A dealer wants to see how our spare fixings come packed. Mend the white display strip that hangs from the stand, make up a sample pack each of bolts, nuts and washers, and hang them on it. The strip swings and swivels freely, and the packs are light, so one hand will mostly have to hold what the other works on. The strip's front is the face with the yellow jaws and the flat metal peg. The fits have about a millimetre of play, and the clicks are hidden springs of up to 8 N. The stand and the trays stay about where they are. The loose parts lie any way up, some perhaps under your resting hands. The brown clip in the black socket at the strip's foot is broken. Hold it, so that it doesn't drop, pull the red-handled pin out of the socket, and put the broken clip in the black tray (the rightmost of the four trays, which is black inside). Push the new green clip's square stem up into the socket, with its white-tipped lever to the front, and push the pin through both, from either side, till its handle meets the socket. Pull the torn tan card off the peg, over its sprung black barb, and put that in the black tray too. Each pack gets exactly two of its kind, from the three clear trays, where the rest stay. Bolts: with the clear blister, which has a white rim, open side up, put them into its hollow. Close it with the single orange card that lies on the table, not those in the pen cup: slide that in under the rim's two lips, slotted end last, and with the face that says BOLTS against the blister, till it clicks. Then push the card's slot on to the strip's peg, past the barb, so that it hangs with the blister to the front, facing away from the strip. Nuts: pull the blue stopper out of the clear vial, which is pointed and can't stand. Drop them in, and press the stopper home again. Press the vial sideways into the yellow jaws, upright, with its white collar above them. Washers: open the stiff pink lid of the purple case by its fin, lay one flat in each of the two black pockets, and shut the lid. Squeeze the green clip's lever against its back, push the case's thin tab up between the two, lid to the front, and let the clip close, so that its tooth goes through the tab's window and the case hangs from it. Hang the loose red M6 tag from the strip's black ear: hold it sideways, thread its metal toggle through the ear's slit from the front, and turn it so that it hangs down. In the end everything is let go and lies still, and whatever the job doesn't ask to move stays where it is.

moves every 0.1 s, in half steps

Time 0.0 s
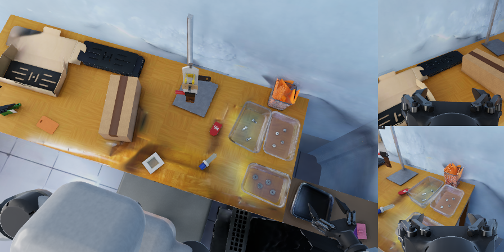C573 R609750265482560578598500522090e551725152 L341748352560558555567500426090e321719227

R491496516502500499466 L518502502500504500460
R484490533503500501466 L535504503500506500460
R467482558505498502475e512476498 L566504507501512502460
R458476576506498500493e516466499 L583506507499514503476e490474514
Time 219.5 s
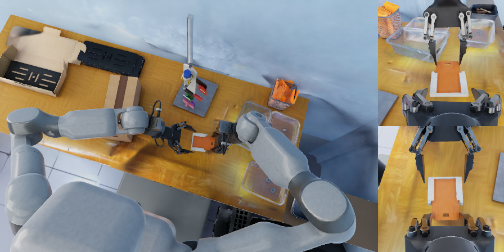C573 R524799321466594503509500600055e581671252 L508799323577564491488499401088e364739318

L458460508511502496500e451450500
L448450507525504492500
R494492500496504508490 L449446501543510485500
R487482500493510515490 L458446495559514480500
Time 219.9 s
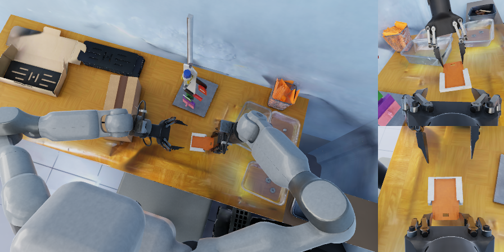C573 R522798321463593502511503599055e581672252 L498789327582558503485525404089e351731314

R480468503489518523490 L463446490562516479500
R472458503487522530490 L462450488561516479500
R461444505482528540490 L462454488561514479500
R457436504478532548490 L461454490561514479500e444484443
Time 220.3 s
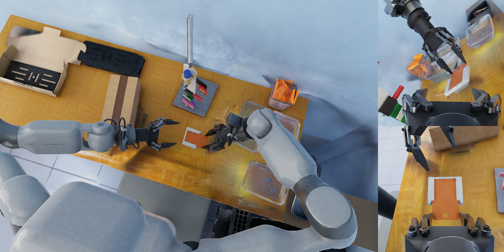C573 R514787321441581499525519595055e583675248 L491777327591539517484569429089e339724306

R458434506478534548490 L461456490561514479500e449486444
R459436504478534548490 L461454497561514479500
R456434500478534548490e522542459 L461456497561514479500
R458436500476534548490 L460460499561512479500
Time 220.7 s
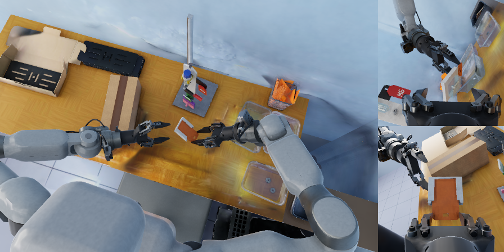C573 R505773322417556506536544583055e587682242 L484765326597514519493595470089e331720297

R455434499477534550490 L458464500561512481500
R454436497477534550490 L458462502561512481500
R453434497477534550490 L459462504561512481500e488502477
R452434495476532548490 L460464505561512481500e492508482
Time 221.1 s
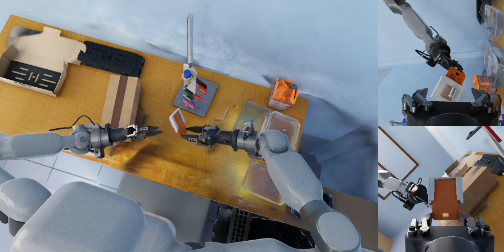C573 R495759323406526521533569565055e590689234 L477755324599491510508598516089e328718293

R460444495479528543490 L463466509555510481500
R464450493481524538490 L470470510548508486500
R473462495487518530490 L494478508533504491500
R477468493489514523490 L517478507521502493500
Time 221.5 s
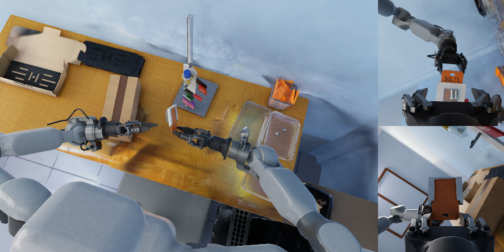C573 R488750323406506534524583551055e591692228 L473749325598480500518588543089e328720293

R484478497491512516490 L528484501511502496500
R489480498496508512490 L524490502
R493488498499504509490 L516494503
R496494499498502505490 L511496501
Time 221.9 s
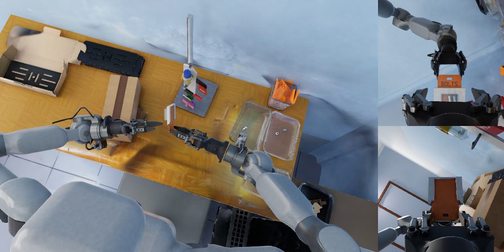C573 R486747323408500539520586547055e591694226 L477747325598479499519587546089e330722295

R497496499 L506496500
hold
hold
hold
hold
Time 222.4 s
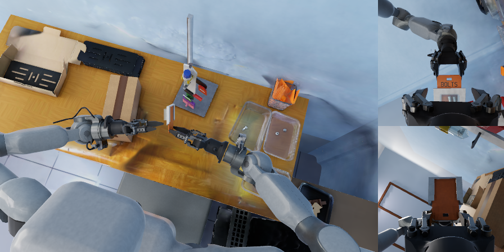C573 R486747322408500539520586546055e591694226 L478747325598479499519587546089e331723295

L513496502499500498489
L526496502499500498489
L534494501499498498492
L535492503
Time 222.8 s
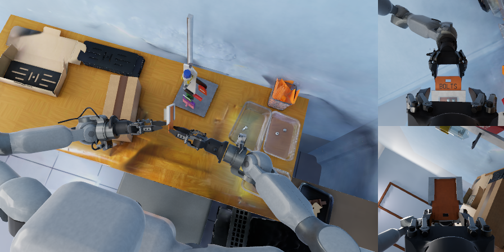C573 R486747323408500539520586547055e591694226 L483746325598478500519587546078e333725297

L527492499
L521492499
L511496501
L508496499
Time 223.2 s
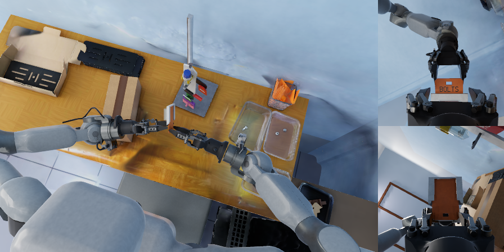C573 R486747323408500539520586547055e591694226 L487745325598478500520587546078e335727299

hold
hold
hold
hold
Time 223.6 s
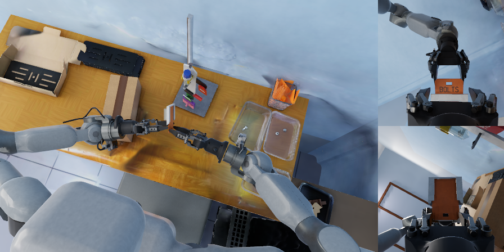C573 R486747323408500539520586547055e591694226 L487745325598478500520587546078e335728299

L501500502500500500460
L500500500500500500460
L500500500500500500460
L498502501500500500460
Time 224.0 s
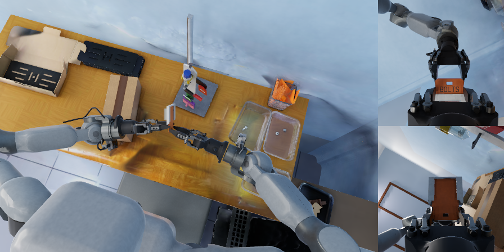C573 R486747323408500539520586546055e591694226 L487745325598478500520587546055e335728299

L498502501500500500460
L498502501500500500460
hold
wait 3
R502500499500500500518
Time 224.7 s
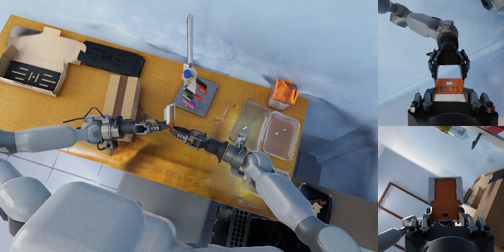C573 R486746323408500539520586547056e591694225 L487745325597478500520587546055e335728299

R502500499500500500518
R516500492500500500515
R530502488500500500505
R554512496510504492500
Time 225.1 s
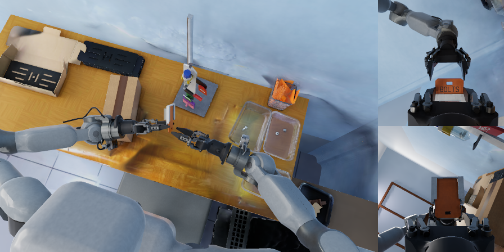C573 R489746321408500539520585548071e591694223 L487745325597478500520587546055e335728299

R570520506518504485500
R569532542535508473500 L502500499489498499490
R561542572549510464500 L501500502480496498490
R551548580551508459500 L502498499465492497490
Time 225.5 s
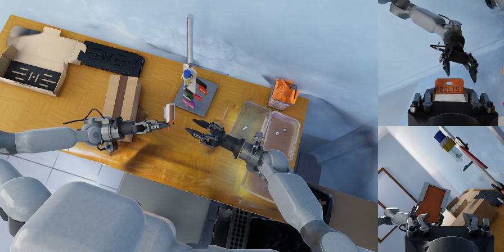C573 R502752330411506544538563568071e591694224 L487745326597477505519591537055e335728298

R547552581551508459500 L500500500454488497490
R547550581553510458500 L501496496443486494490
R546552579551508459500 L501496497435484495490
R539546569545506465500 L502494495432484494490
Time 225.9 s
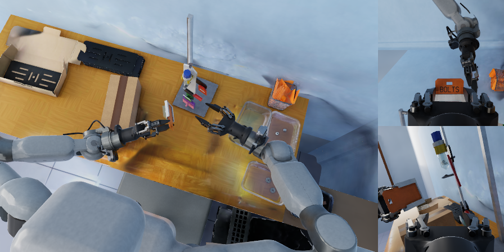C573 R512760346417511554555519581071e590695233 L487746328595482526520598497055e333729295

R532542561538506470500 L503492497434484491490e493520475
R511534549526504478500e494524532 L505490509437482482490e507540477
R495526542518502483500e494528525 L507488521438480473490
R484514529508502493500 L509492531440478468490
